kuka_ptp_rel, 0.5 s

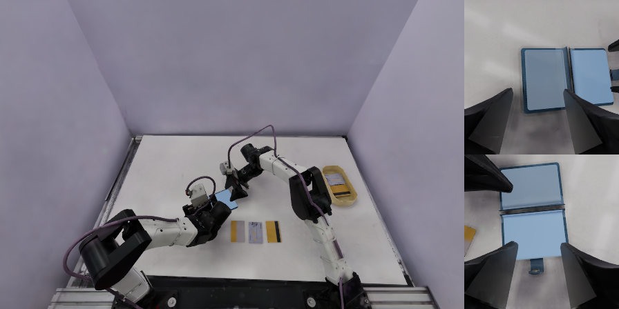R joints 28 141 117 -55 -56 -75, 387 40 43, -30 79 -54, 94 34 -3, 57. L joints -48 92 38 0 -51 -57, 303 137 44, 83 25 -50, 36 -92 14, 72. Camera -121 20 857, 66 1 -75, 0 -100 -1

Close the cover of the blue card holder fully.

R: PTP_REL {A1 0.10, A2 0.20, A3 -3.66, A4 4.00, A5 0.03, A6 0.18}
R: GRIP(55.8)
L: PTP_REL {A1 -0.31, A2 2.44, A3 -0.49, A4 2.96, A5 -0.05, A6 0.05}
